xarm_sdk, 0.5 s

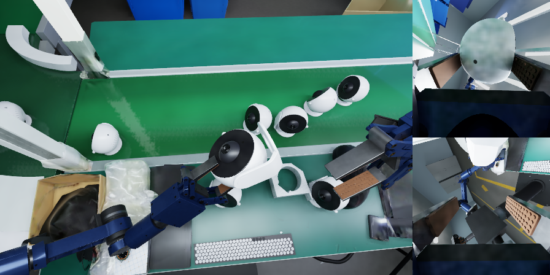R 415 -179 498, -38 81 -44, -20 -54 -82, 75. L 472 -52 381, 43 -76 50, 23 62 75, 73. Camera 367 1 780, 40 -2 -92, -3 -100 1
right.set_servo_cartesian([415.1, -178.6, 497.7, -118.5, 21.7, 13.7])
right.set_gripper_position(850)
left.set_servo_cartesian([471.8, -51.7, 380.9, 56.7, 25.7, 13.4])
left.set_gripper_position(828)

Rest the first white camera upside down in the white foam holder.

right.set_servo_cartesian([461.1, -147.1, 454.4, -112.2, 23.5, 11.4])
left.set_servo_cartesian([475.1, -49.6, 379.6, 56.6, 25.6, 13.5])
left.set_gripper_position(371)
